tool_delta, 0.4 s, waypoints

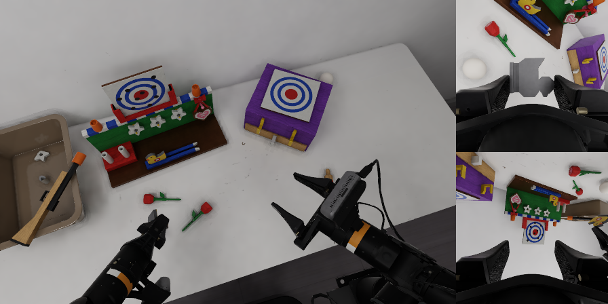R 118 551 146, -72 32 62, -62 10 -78, 66. L -150 619 85, 26 66 71, 56 -70 45, 56. Camera 767, 0 92 39, 100 0 0

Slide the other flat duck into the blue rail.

R456583492458475476501 L458583467449481522489
